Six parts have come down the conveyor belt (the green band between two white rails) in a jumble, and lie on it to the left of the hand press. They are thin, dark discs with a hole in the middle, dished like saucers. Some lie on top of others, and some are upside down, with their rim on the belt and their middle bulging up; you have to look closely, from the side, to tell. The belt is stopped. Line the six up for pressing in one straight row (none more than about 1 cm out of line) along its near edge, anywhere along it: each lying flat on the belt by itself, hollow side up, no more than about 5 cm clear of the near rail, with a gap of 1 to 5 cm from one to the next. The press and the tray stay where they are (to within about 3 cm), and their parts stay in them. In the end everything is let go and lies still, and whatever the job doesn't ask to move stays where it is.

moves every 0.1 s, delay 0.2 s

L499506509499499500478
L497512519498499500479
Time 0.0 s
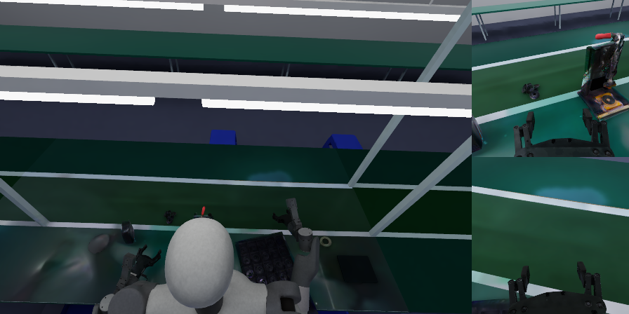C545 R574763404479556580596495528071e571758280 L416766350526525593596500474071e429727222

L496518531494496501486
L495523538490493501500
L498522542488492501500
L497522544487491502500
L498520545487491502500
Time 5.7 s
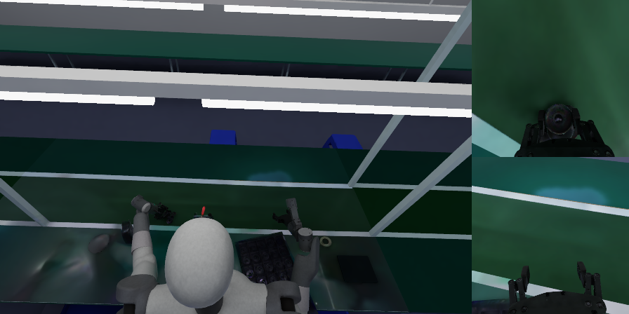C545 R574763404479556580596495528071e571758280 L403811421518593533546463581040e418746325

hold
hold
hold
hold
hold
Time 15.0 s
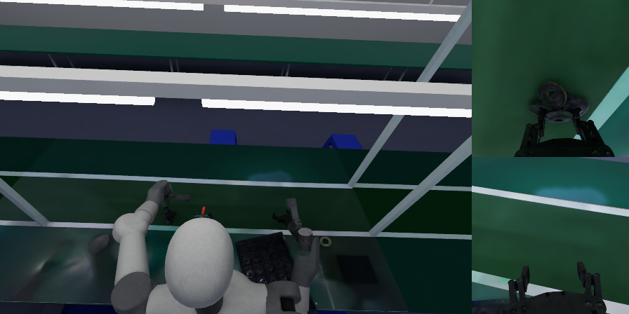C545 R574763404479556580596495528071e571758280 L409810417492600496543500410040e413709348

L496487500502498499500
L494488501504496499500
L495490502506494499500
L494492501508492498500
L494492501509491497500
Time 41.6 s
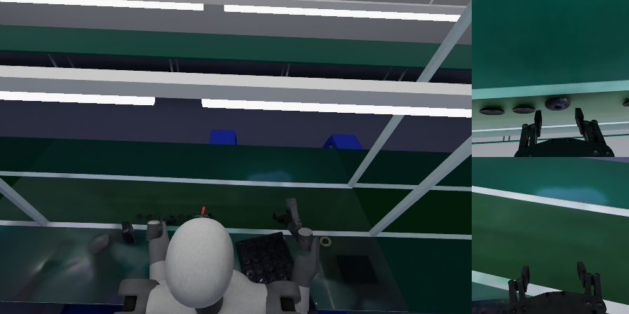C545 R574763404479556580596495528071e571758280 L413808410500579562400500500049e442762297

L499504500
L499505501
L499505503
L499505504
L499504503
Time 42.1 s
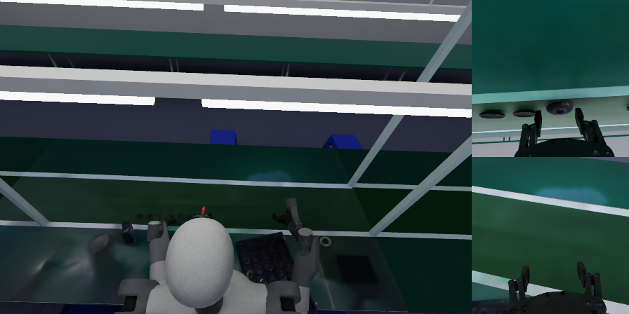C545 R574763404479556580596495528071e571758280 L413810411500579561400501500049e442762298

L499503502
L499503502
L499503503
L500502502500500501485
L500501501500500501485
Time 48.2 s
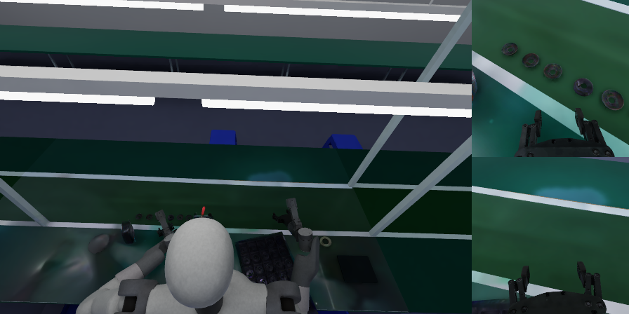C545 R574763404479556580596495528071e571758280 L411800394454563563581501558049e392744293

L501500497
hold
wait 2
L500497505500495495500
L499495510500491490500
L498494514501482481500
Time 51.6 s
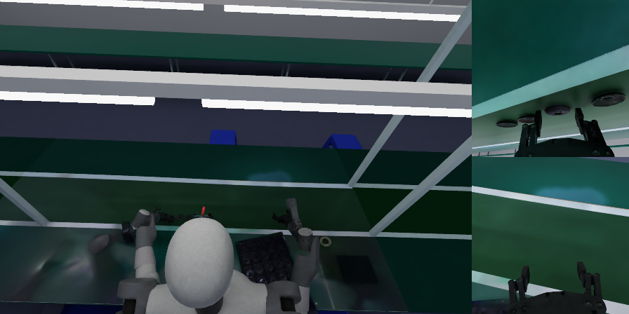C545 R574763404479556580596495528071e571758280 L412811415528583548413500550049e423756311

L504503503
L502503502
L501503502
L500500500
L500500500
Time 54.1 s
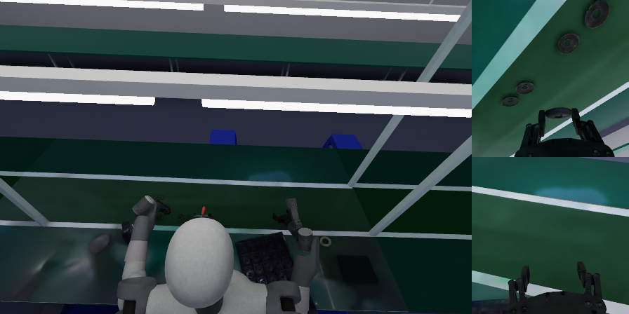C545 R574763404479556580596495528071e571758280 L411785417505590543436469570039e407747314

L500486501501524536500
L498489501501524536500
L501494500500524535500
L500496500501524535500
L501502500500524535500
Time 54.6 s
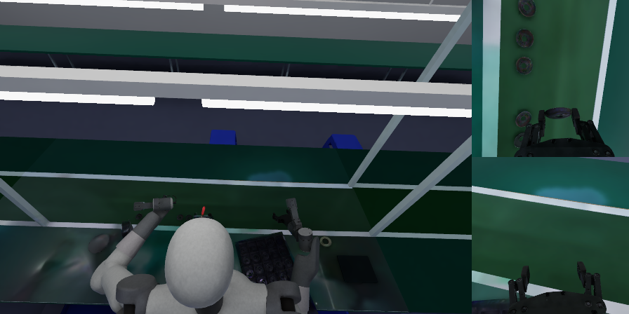C545 R574763404479556580596495528071e571758280 L409778418466580550499447585039e393733318

L501507499500524535500
L502513499500524535500
L502518498500523535500
L500528498499521533500
L499535497498520531500
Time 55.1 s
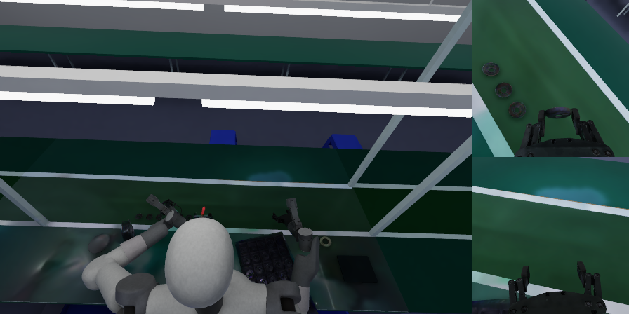C545 R574763404479556580596495528071e571758280 L409780419448549570564469570039e391731318

L500542497499515524500
L501546497499511517500
L501543497499506509500
L501538497499503504500e518522492
L502527498e515519492
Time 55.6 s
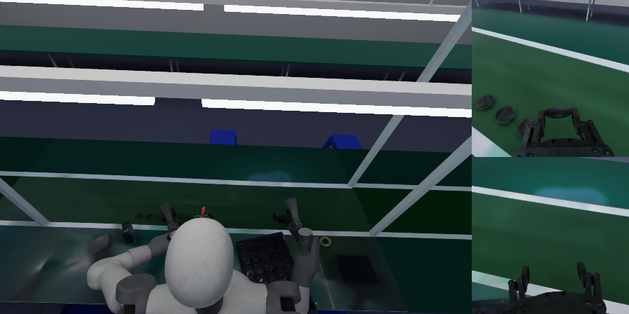C545 R574763404479556580596495528071e571758280 L408800419451531582586499552039e395736317

L500522497
L500509500
L501503500
L501500500
hold
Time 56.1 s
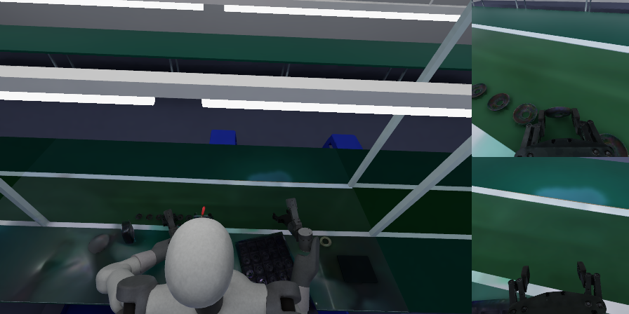C545 R574763404479556580596495528071e571758280 L408808419452531582586501550039e400742316

L502500500
L502500500
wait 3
L500501501
L500502502501500500500
L499503501
L499504500
L499502500500500500514
L499501500500500500510
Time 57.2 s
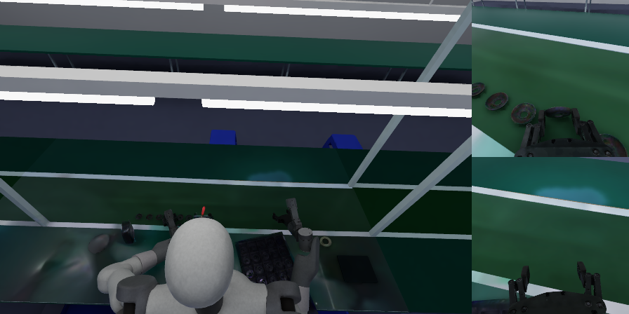C545 R574763404479556580596495528071e571758280 L408809419452530582586500551039e401742316

L499501500500500500506
hold
hold
hold
L499489499
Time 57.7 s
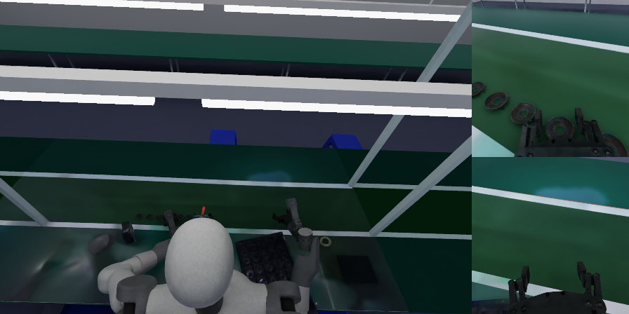C545 R574763404479556580596495528071e571758280 L408809419452530582586500550049e399741315

L499478498499500500500
L497470490494506499500
L497468482490512497500e452468474
L493468475487516495500e448458466
L494472471484518494500
L493474471486516496500
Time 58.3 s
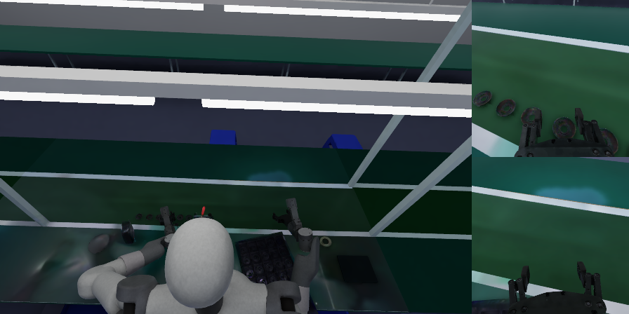C545 R574763404479556580596495528071e571758280 L409797412467545583593501536049e385730307

L494476474489514497500
L495483479492510498500
L493487483496505499500
L498494491
L499498497
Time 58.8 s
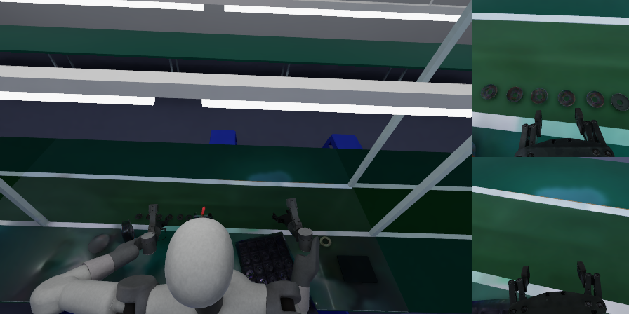C545 R574763404479556580596495528071e571758280 L407789399488561578599500515049e372711295

hold
hold
hold
hold
hold
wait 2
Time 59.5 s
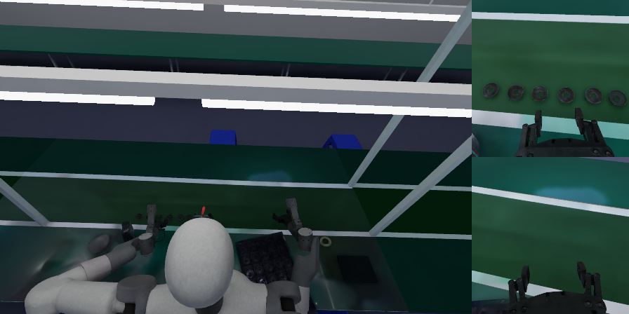C545 R574763404479556580596495528071e571758280 L406788399489562578599500515049e371708293

hold
hold
hold
hold
hold
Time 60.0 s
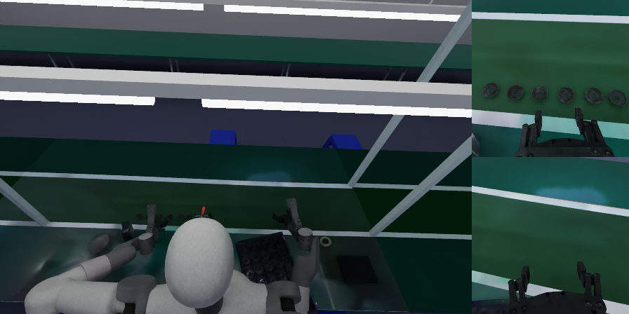C545 R574763404479556580596495528071e571758280 L406788399488562578599500515049e371708293

done
